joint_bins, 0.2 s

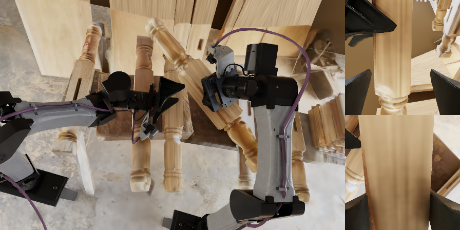R joints 16 103 122 -77 -18 -32, 368 -167 293, 40 44 -81, 79 -62 5, 67. L joints -38 97 55 43 39 90, 344 -63 268, 22 -98 1, 2 -1 -100, 87. Camera -10 -15 850, 44 -8 -90, 25 -95 21

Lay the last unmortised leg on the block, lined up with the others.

128 128 128 128 128 128 76 127 133 134 126 127 128 255
